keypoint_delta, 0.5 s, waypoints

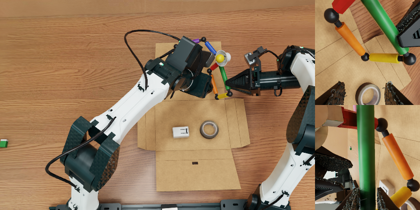R 218 753 358, -94 35 8, 35 93 11, 13. L 136 739 342, 61 77 17, 73 -46 -51, 35. Camera 895, -1 93 36, 100 1 0

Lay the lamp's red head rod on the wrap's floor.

R495499501505516495496490493 L484497508494504515516473539
